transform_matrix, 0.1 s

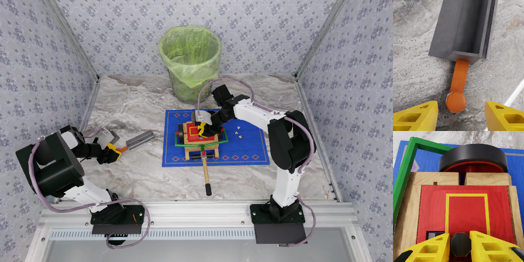R 330 -18 95, -4 65 -76, 100 9 2, 17. L 262 362 36, 35 -50 -79, -74 -67 10, 39. Camera -112 -2 853, 50 0 -87, 0 -100 -1
right matrix: -0.080 0.996 -0.040 0.330 0.757 0.087 0.648 -0.018 0.648 0.021 -0.761 0.095; gripper: 0.017
left matrix: 0.580 -0.736 0.348 0.262 -0.547 -0.669 -0.503 0.362 0.603 0.101 -0.791 0.036; gripper: 0.039

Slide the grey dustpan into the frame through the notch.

right matrix: -0.070 0.997 -0.032 0.331 0.763 0.074 0.643 -0.020 0.643 0.021 -0.766 0.095; gripper: 0.000
left matrix: 0.357 -0.842 0.405 0.268 -0.568 -0.540 -0.622 0.363 0.742 -0.008 -0.671 0.038
